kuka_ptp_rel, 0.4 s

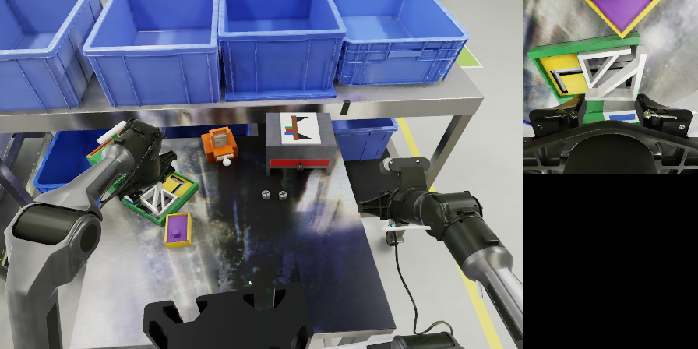R joints -3 56 -40 -2 39 2, 267 -323 163, 64 -6 -76, 9 100 0, 20. L joints -20 122 -102 16 65 -67, 458 193 66, 23 19 -95, -67 75 -1, 66. Camera -116 -6 739, 65 -9 -76, -14 -99 0

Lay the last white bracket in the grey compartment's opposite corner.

R: GRIP(20.2)
L: PTP_REL {A1 0.22, A2 1.92, A3 0.52, A4 1.21, A5 -1.63, A6 -4.58}
L: GRIP(25.6)
